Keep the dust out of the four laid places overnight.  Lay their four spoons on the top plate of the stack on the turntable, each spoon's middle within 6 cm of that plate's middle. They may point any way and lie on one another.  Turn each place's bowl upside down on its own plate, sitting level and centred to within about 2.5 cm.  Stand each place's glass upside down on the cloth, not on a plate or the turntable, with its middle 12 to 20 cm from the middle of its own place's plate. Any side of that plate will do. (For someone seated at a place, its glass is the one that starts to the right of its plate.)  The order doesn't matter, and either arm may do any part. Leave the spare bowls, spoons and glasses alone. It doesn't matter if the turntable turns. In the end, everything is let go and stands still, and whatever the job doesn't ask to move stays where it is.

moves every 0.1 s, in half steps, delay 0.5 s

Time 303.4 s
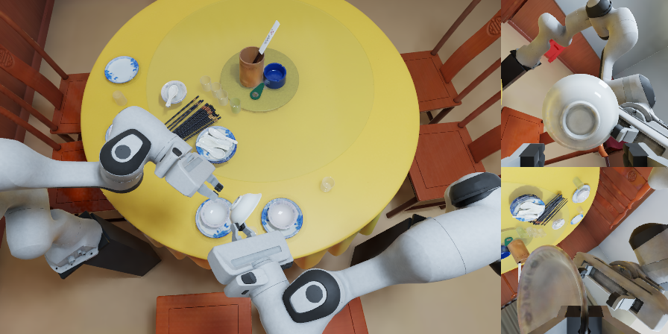C567 R492686291456512589423443470005e626663285 L482687309576533444493418443059e334649303

hold
L499500504
hold
hold
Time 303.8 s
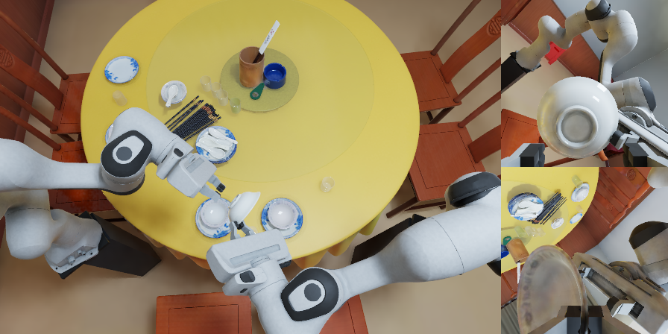C567 R491686292456511589424443470005e625663285 L484686309577532445494418443059e334648304

hold
hold
hold
hold
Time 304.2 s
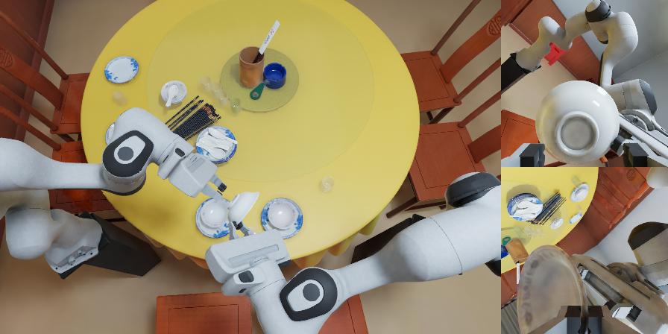C567 R490686292456511589424443469005e625663285 L484686309577532445494418443059e335648304

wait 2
L503504497
L507508496501500501500
L508510494
L511512494
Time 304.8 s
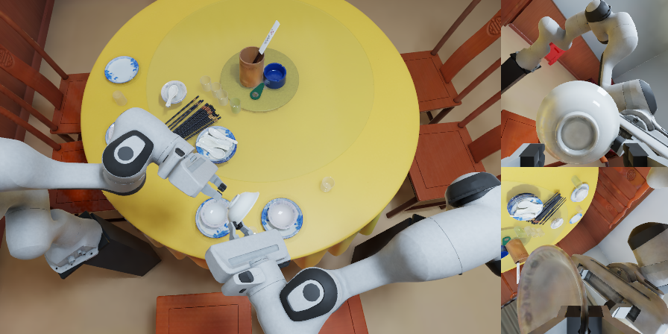C567 R490686292456511589424443469005e625663285 L484686309577532445494418443059e335648304

L517512494
L517510494503498503500
L520510494
L521508493
L521508493
L521506490
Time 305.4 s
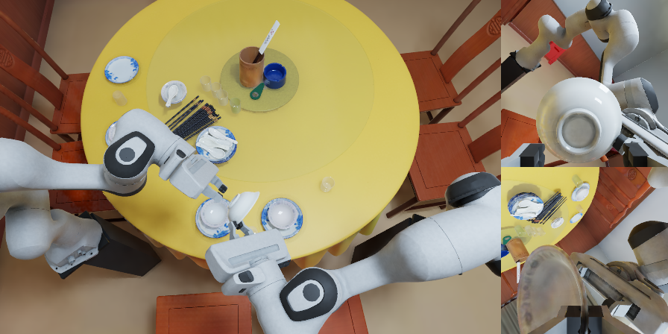C567 R491686292456511589423444469005e625663285 L485687308577532445494418443059e336648304

L521506490
L520504491
L521504490
L521504490
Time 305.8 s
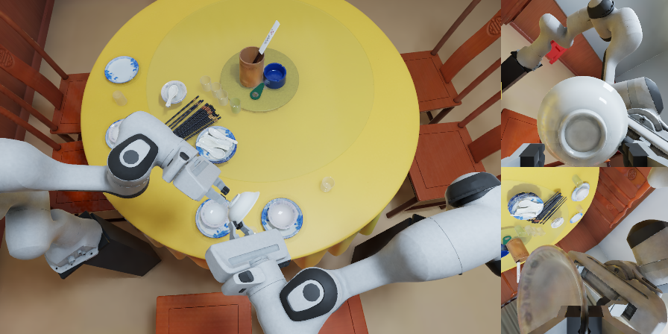C567 R491686292456511589423444469005e625663285 L486689308577533445495418443059e337648305

L521504490
L517502494
L513502496
L510500498
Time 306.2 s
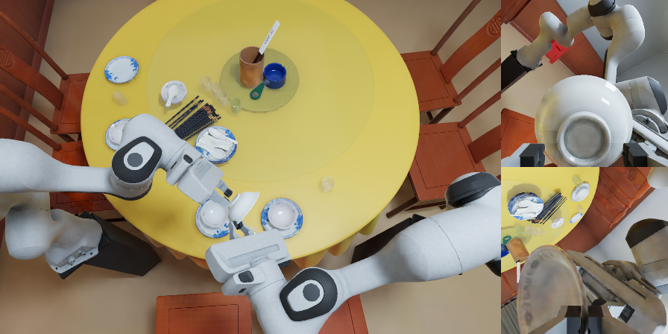C567 R491686292456511589423444469005e625663285 L488690306576534445495418443059e339649305

L507498498
L507498498
L507498498
L507500498
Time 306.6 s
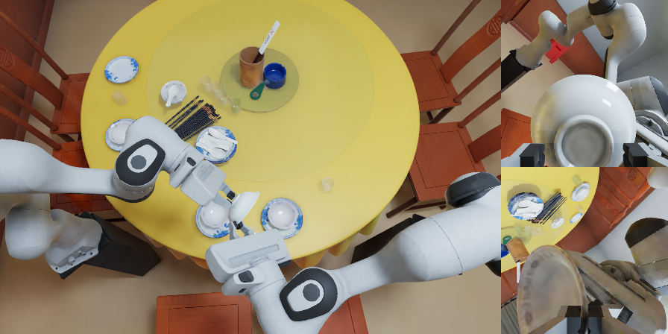C567 R491686292456511589423444469005e625663285 L490690305576534445495418443059e341649305

L506500500
hold
hold
hold
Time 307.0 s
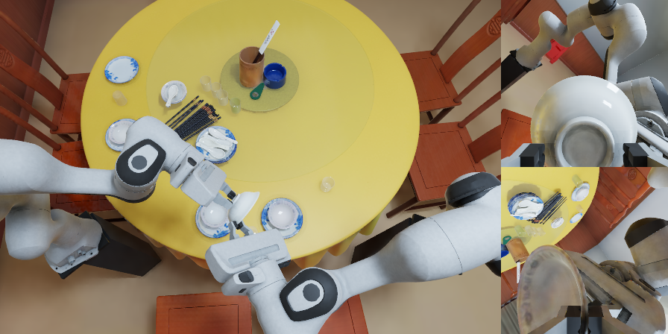C567 R491686292456511589423444469005e625663285 L490690305577534445495418442059e341649305

hold
hold
hold
hold
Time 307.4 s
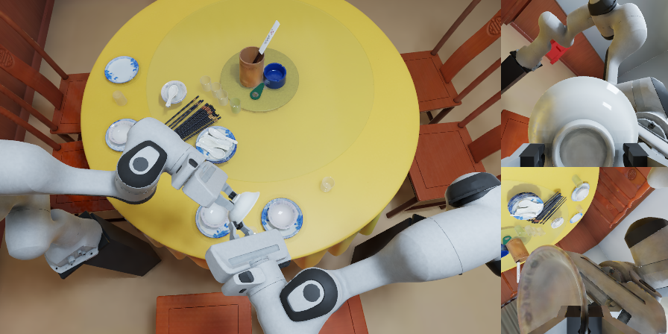C567 R491686292456511589423444469005e625663285 L491690305577534446495419442059e342649305

hold
hold
L499498501
hold
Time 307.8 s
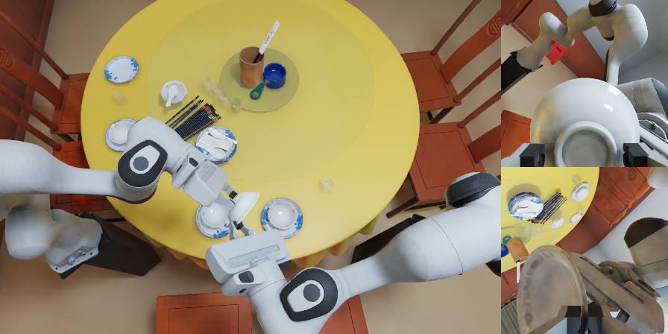C567 R491686292456511589423444469005e625663285 L491690305577534446495419442059e342649305

hold
L497498500500502500482
L497498500500502500482
L497498500500502500492
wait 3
L497498500500502500487
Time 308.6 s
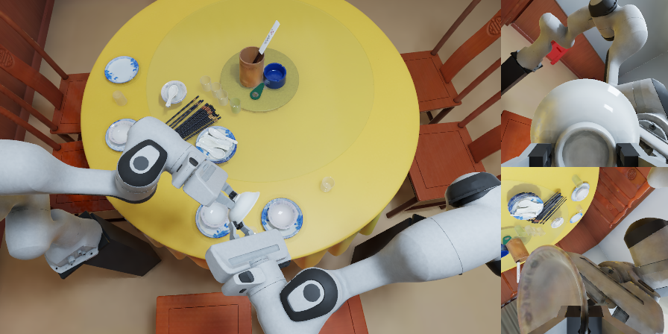C567 R491686292456511589423444469005e625663285 L491690305577534446495419442046e342649305

hold
hold
hold
hold
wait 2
